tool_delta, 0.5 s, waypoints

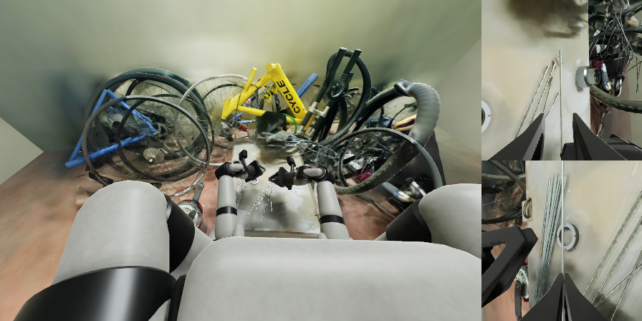R 148 594 447, -64 62 45, 68 73 -4, 1. L 108 579 486, 69 52 50, 62 -79 -3, 23. Base. Camera 935, 0 72 69, 100 0 0

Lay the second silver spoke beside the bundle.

R501498502500500500499 L497502502499500499501 B500500500
